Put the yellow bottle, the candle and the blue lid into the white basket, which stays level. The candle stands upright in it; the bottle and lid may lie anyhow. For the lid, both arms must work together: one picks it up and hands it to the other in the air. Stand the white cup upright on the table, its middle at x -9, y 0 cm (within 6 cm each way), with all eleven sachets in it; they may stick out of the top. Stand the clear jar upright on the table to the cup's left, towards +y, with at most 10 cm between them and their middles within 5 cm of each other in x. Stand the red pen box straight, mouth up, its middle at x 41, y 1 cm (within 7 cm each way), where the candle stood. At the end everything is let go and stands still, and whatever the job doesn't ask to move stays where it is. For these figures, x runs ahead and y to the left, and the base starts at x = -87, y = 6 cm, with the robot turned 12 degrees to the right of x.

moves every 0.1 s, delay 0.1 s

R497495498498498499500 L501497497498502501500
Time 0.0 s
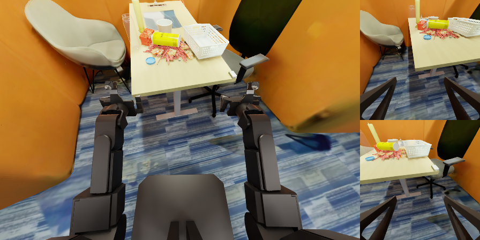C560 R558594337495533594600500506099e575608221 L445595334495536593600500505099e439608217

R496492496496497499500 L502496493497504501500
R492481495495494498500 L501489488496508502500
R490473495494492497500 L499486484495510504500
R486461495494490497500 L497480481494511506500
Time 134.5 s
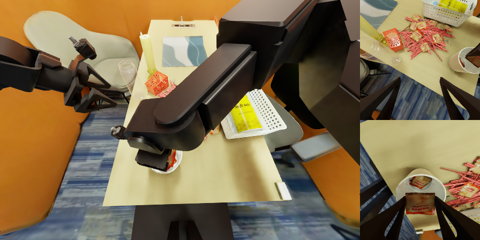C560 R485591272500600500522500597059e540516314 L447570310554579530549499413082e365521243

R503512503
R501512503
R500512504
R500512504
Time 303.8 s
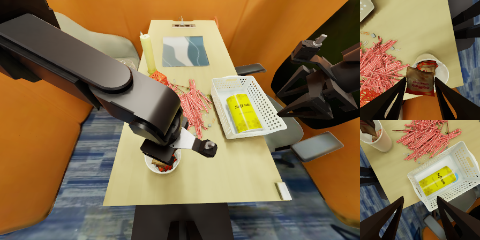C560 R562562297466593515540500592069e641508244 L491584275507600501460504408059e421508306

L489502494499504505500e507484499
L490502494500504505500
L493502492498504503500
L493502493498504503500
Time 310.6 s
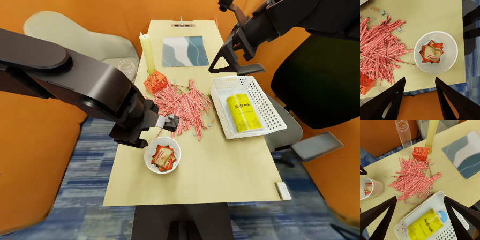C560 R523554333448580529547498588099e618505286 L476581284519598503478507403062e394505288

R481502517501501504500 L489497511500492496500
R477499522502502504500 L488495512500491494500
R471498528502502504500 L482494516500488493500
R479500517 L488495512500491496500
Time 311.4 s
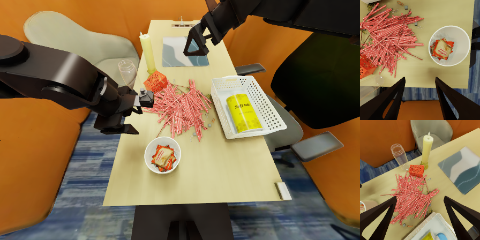C560 R505552348442574535550498587099e604508299 L467578292533594508500509400062e379507272

R482502519501502503500e483514513 L489495510499492495500
R477501522500502504500 L488493512499490493500
R471500528501502505500 L482492516499488493500
R479500518501501503500 L487494512500492496500
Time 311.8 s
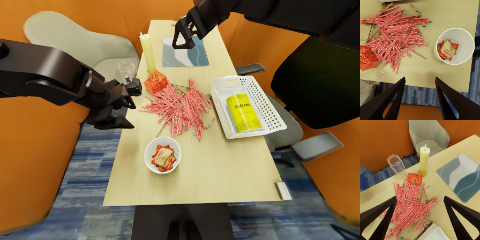C560 R497550356439570538551498586099e596511304 L462577296539591512512508401062e375508265

R482505518500501503500 L488494512500491495500e490506483
R478508522501501504500 L488492513500490493500e489507479
R472510527501503504500 L482494515499488492500
R470514525501502504500 L482495514498488492500
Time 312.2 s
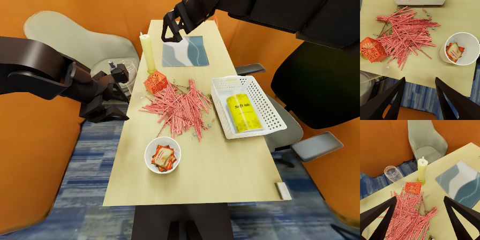C560 R488550364436566541552498585099e588513308 L458574301544588518523508403062e371509257

R472515525501502504500e470522512 L482494515498488492500
R477518524500503504500e473523510 L483495514499489493500
R485515515499502504500 L488497510499492495500
R489514512 L490498506499493496500
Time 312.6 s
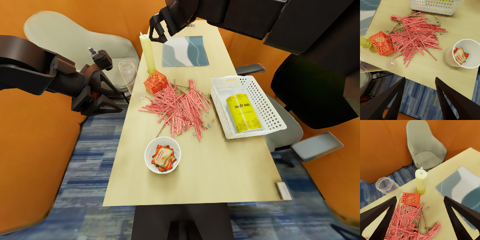C560 R477555373433561543554499584099e576518312 L451572306549583524537505407062e368510250

R490512512500501502500 L492497506499494496500
R488515511 L491497506499494496500
R489517507499501501500 L492498506499495496500
R492514506 L493498504498495496500
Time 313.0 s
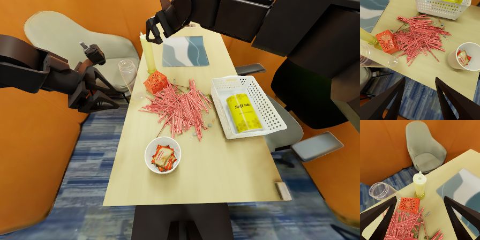C560 R474556376432559544554499584099e572520314 L449571308551582527542504409062e367510248

R493512504 L493499504498496497500
R494512504499500501500 L495498503499497498500
R493512503 L495498503499496498500
R494514503499501500500 L495498502499496497500
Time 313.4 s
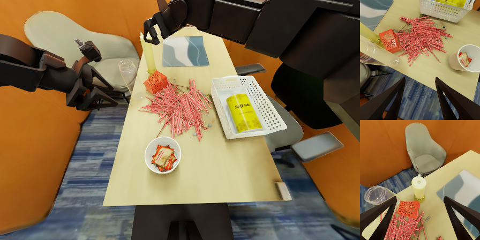C560 R471558378432557545555499584099e568521314 L448570310552581528545502411062e367510247

R493513503 L495498502499497497500
R494511501 L495499502499497498500
R497510500 L497500501
R499509499
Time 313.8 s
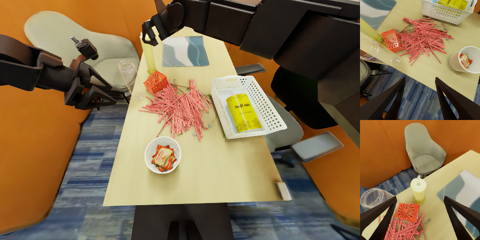C560 R470559380432557546555500583099e566522315 L447570310553580530548501412062e366510246

R499509499
R499509498
R499508498
R498504498
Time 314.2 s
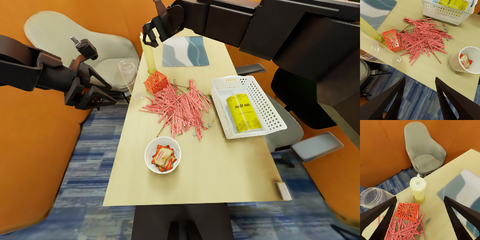C560 R470561380432558545555500583099e566523315 L447570310553579530548501412062e366510246

hold
hold
hold
hold
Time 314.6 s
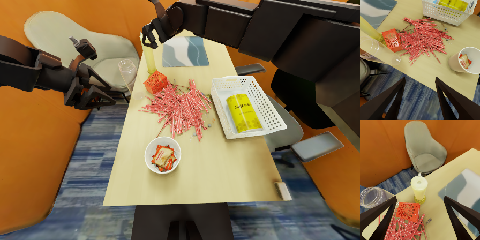C560 R469561379432558545555500583099e565524315 L446570310553579530549500413062e366511245

R498502502
R495504503
R490509505
R486513507
R486515509
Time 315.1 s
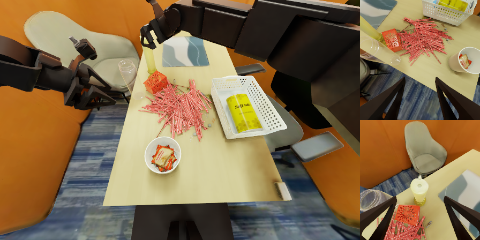C560 R465563381431557545555500584099e561524315 L446570310553579530549500413062e366511245

R490513509
R494510509
R497507508
R497507506
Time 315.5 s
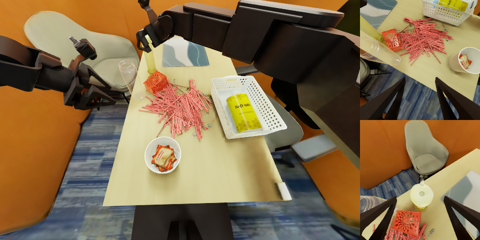C560 R461567383432558545555500584099e555526315 L446570310553579530549500413062e366511245

R496507505
R496507504
R496506504
R497504503
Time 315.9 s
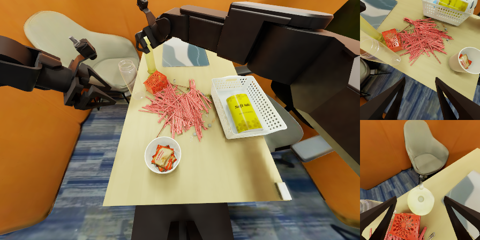C560 R460569385432558545555500584099e552526315 L446570310553579530549500413062e366511245

R498504503
R498504503
R500504502500500500460
R501503501500500500460
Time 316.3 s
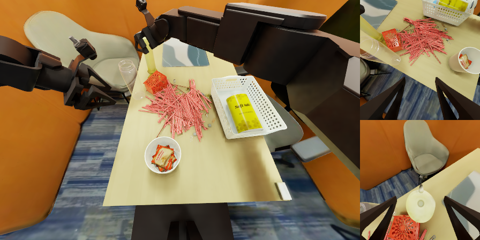C560 R458570386432557545555500583085e550527315 L446570310553579530549500413062e366511245

R501502500500500500460
R502501501500501500464
R502501500500501500480
R501502500500500500487
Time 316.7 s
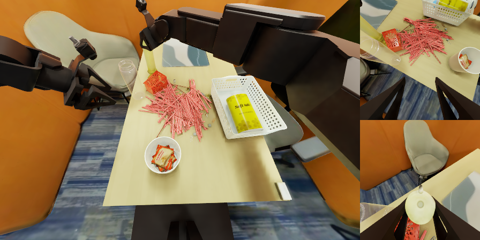C560 R458570386432557546555499583042e549527315 L446570310553579530549500413062e366511245

R501502500500500500487
R501501500499500500487
R502501500
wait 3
R498497502500500500490
R497494505501500500490
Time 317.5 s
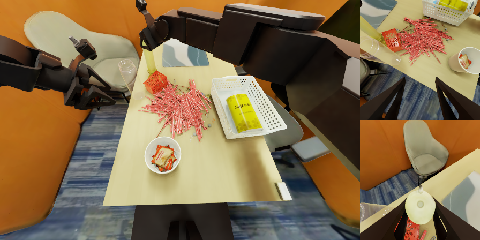C560 R458570386431557545555500584042e549527315 L446570310553579530549500413062e366511245

R498489508502500500490
R497485510503501500490
R498477509
R497472506
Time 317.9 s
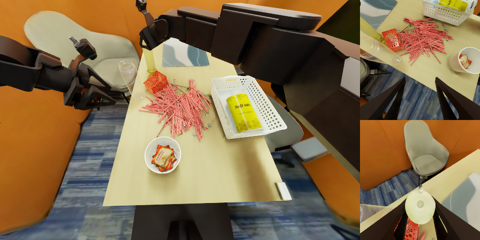C560 R457570387431557545555500584042e548526315 L446570310553579530549500413062e366511245

R501459505
R502447504502500501490
R509435499503500502490
R518431497504501502490
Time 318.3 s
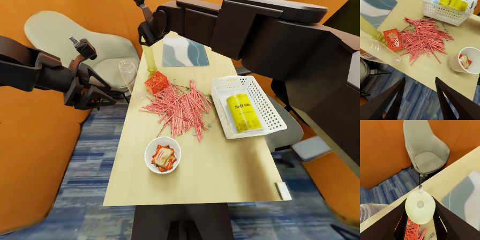C560 R458562386433561544556501583042e551523315 L446570310553579530549500413062e366511245

R529443492505502502490
R530454489505502502490e545491496
R524463484503499502490e539496495
R521469483503500504490
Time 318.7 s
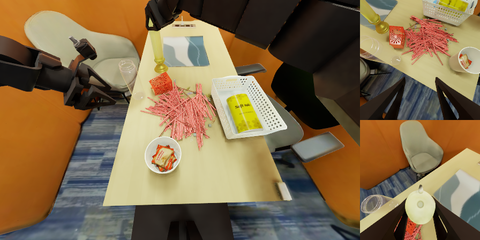C560 R472550384435560548559500581042e565519314 L446570310553579530549500413062e366511245

R525478480503501502490
R530480480503501502490
R521482486502500502490
R520482486502500502490
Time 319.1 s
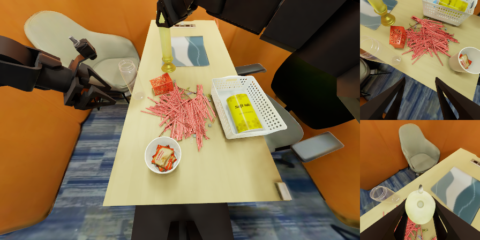C560 R482548378437560550562500579042e577519312 L446570310553579530549500413062e366511245

R524481485503501502490
R530480480503501502490
R525483489502501502490
R523483488503501502490e525504488
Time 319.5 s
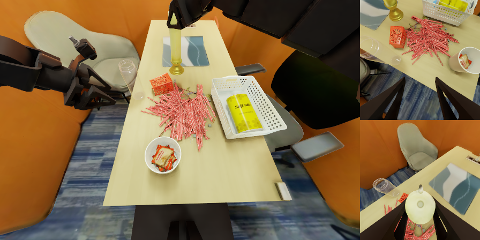C560 R494547373438560551564500577042e589520308 L446570310553579530549500413062e366511245

R525484486503502502490e527505486
R529484480503501502490
R525484489503502501490
R524482490503502502490
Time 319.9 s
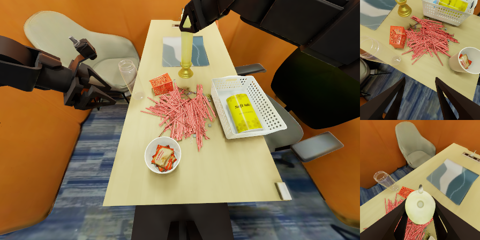C560 R505547368440560553567500575042e600522303 L446570310553579530549500413062e366511245

R526483487503501502490
R532485482503501502490
R528486490503503501490
R525486490503502501490e521504483
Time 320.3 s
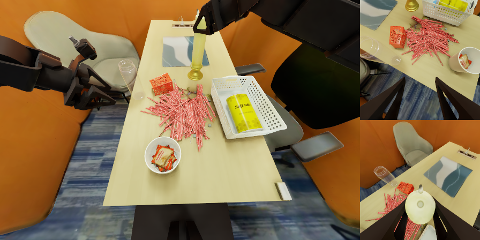C560 R514546364441560555568500573042e608522297 L446570310553579530549500413062e366511245

R525485487503501502490e522505480
R531486484503502502490
R528486491503503501490
R525483490504502501490
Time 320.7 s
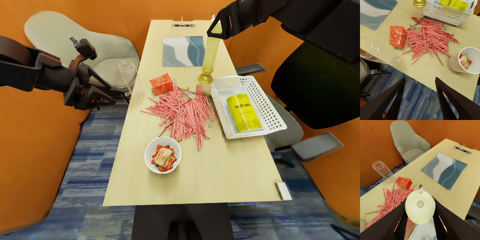C560 R525547359443560556570501571042e617524290 L446570310553579530549500413062e366511245

R526485487503502502490
R531487484503502502490
R527487491503503501490
R520485492503502501490
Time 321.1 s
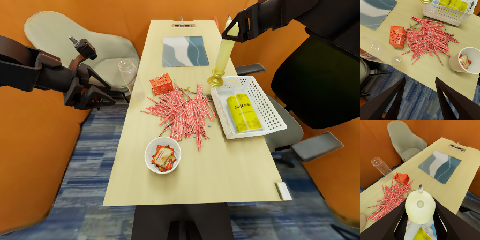C560 R538547355445560558573501568042e625523281 L446570310553579530549500413062e366511245

R515485491504501501490
R515486491504501501490
R516488494503501501490
R512486496503501501490e507502488
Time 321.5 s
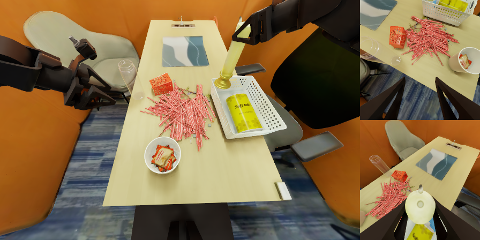C560 R542546352446560559574501568042e629523275 L446570310553579530549500413062e366511245

R508486497504501501490e506502491
R507486498504501501490
R508486498504501501490
R509486498504501501490
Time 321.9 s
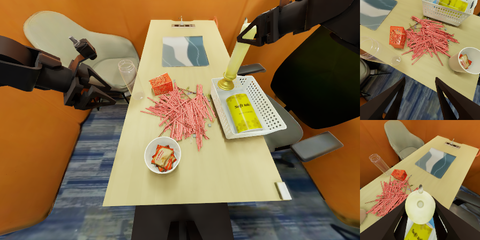C560 R545546351446560559574501567042e631524272 L446570310553579530549500413062e366511245

R509486497503500501490
R506487498503500501490
R504487500503501501490
R501487501503501501490
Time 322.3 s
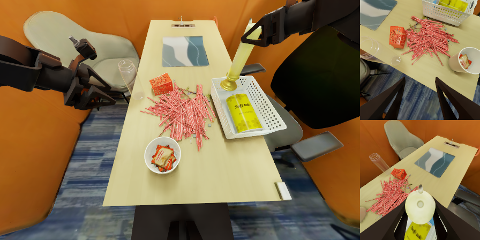C560 R548546350446560559575501567042e632524270 L446570310553579530549500413062e366511245

R501487501504500501490
R500486501504500501490
R501487501503501501490
R501489501
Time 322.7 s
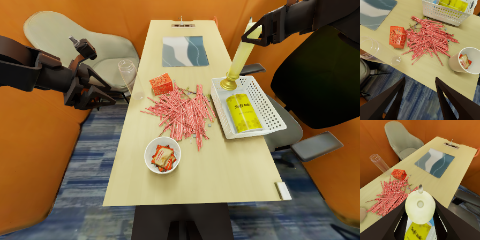C560 R548545350446559560575501566042e632524270 L446570310553579530549500413062e366511245

R501493500
R501494500
R500495500
R500496501
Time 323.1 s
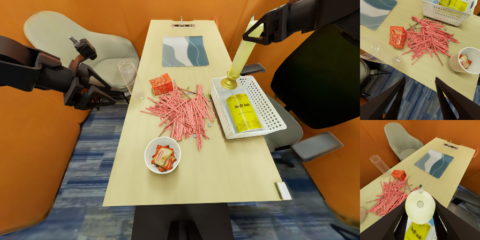C560 R548545349446558561575501566042e633524269 L446570310553579530549500413062e366511245

R499496501
R500496501
R500497501
R500498501
hold
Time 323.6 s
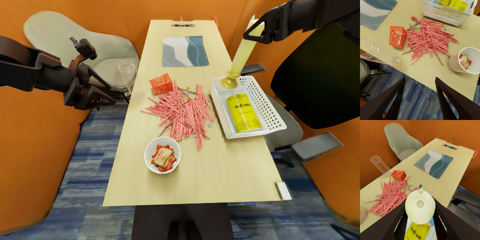C560 R548544349446558561575501566042e633523269 L446570310553579530549500413062e366511245

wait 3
R501509501
R502518502
R504529502
R507538501496500498490
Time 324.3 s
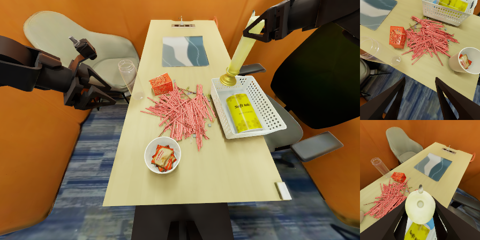C560 R547543351444554563574498567042e633524269 L446570310553579530549500413062e366511245

R507540500496501498490
R506537499496502499490
R504534498496501499490
R504534498497500499490
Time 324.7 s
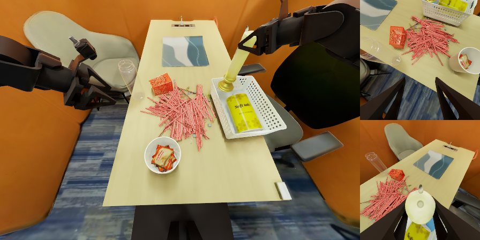C560 R548553351445555562574498567042e633527269 L446570310553579530549500413062e366511245

R504533498497501499490
R505532498496501499490
R504525498496501499490
R504523498497501499490e500511498
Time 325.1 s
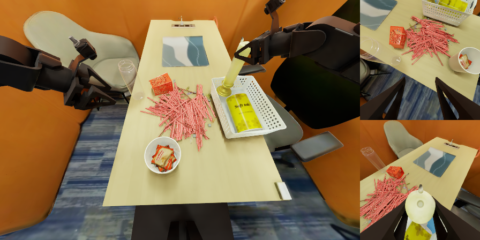C560 R548559351445556562574499567042e633529269 L446570310553579530549500413062e366511245

R502523497e500512498
R502522497497501500490
R501517498
R501516498
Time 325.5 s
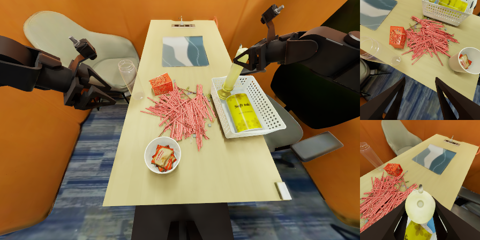C560 R549563351446556562575498566042e633531269 L446570310553579530549500413062e366511245

R501519498
R501518498
R501518498
R500519497
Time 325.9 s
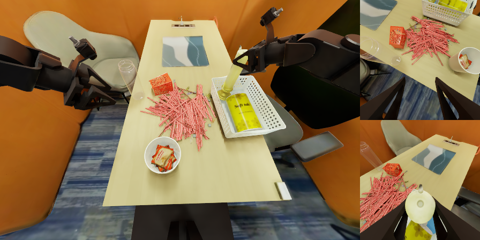C560 R550565351446556563575498566042e633532269 L446570310553579530549500413062e366511245

R500519497497500500490
R500517497497500499490
R500514497497500499540
R499513497497499499540
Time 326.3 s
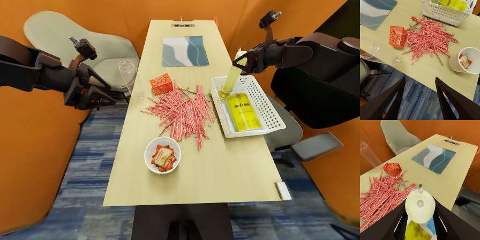C560 R550566351446556563575498566051e633532269 L446570310553579530549500413062e366511245

R499513497497499500540
R500514497497500500529
R499513497497500499516
R498510497497500500507
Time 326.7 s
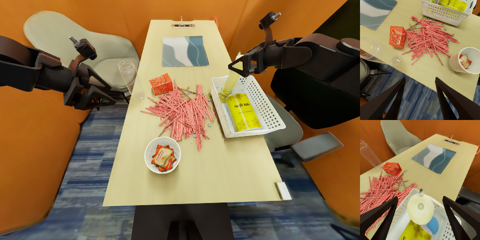C560 R550567351446556563575499566096e633532269 L446570310553579530549500413062e366511245

R498505498
R500505498
R500503499
R501502499
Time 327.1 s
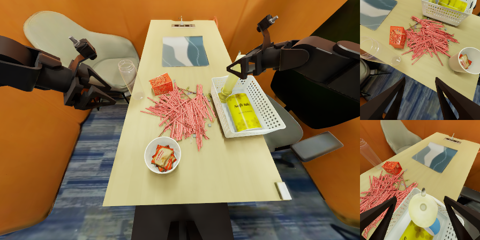C560 R549569351446557562575500566099e632533269 L446570310553579530549500413062e366511245

hold
hold
hold
R504495496 L497498506501501498538
R507490492 L494496511502501495538
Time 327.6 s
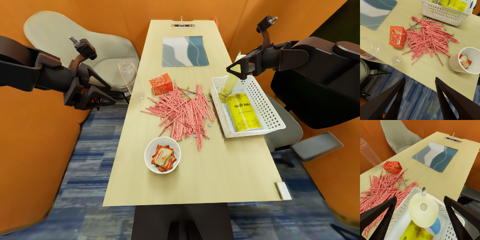C560 R549569350445557561575501566099e633532268 L447570310555578529547500412076e366511245

R512481485501499499500 L486495524503500493524
R515474479501499498500 L482495530504501491505
R515470477501498497500 L478494537505500490500
R510469475501495496500 L476495539505500490500
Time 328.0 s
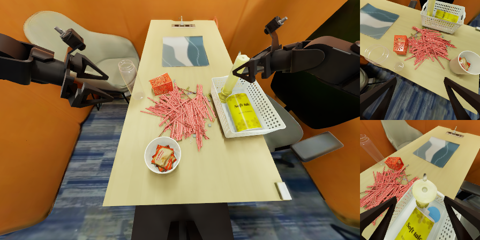C560 R554568344446561558574502567099e636530263 L443567317566569530544498410099e366511246

R508470480502496497500 L481496536505500492500
R508476477501495495500 L484498537505500492500
R506481471499493493500 L486498537505502490500
R504482477500494495500 L487501532504501494500
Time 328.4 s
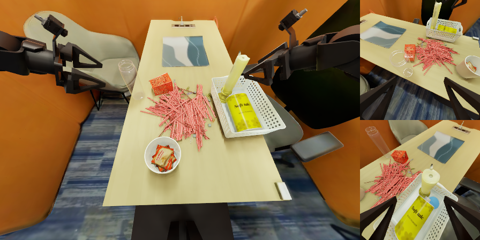C560 R558563332447569549569501573099e639524255 L436564330578553533540498408099e368513251

R502486475499493493500 L491508532504500494500e508514523
R502490469496491491500 L497512530505502491500e511519527
R500488477499493494500 L498514525502501494500
R502490477499493493500 L500514521501501497500
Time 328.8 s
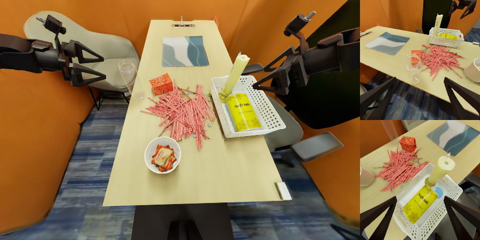C560 R559562322450577539561500579099e641521250 L433568340583544534538499408099e371517259

R503492469496491490500 L504512519503501495500
R501490477499493493500 L505514515501501497500
R501491479499494494500e502499490 L507513509500501499500
R502495475497493493500e502500491 L507508508
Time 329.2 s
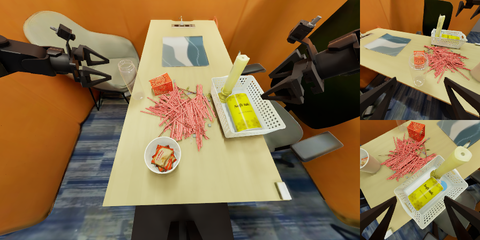C560 R561562312456585528553499585099e642520247 L433571345586539534537500407099e373521265

R500495475498493494500 L507510506501501499500
R501497484499496496500 L507508503
R500496487499496497500 L505503503
R501496486499496496500 L504500502
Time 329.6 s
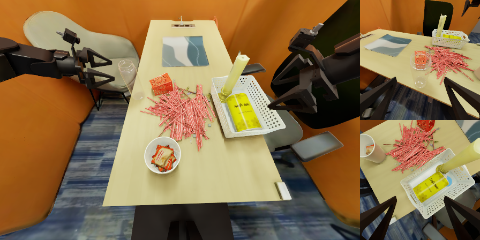C560 R561562305460589522547500588099e642520246 L434574346586538535537500407099e374522267

R501495487500496497500 L504500502
R501495489500497497500 L504500502
R502495492500498497500 L504500502
R500494492501498498500 L504501501
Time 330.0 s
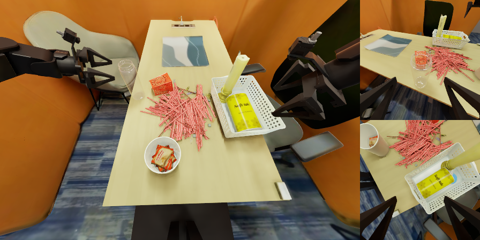C560 R562563300463591516543502590099e642519245 L434574347586538535537500407099e374522267

R501494493502498498500 L502501500
R501494492501497498500
R501493494501498498500
R501492498503499499500
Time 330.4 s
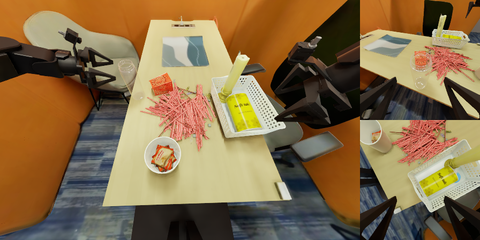C560 R562563297465593513540503591099e642519245 L435574347586538534537500407099e375523267

R500492500503499499500
R501493500503500499500
R500492501503500500500
R500493501503499500500
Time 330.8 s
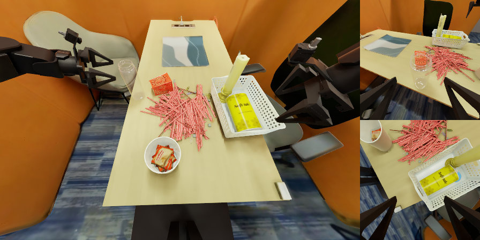C560 R562563297465593513540502592099e642519244 L435574347586538534537500407099e375523267

R501495501
R500497500
R500498500
hold
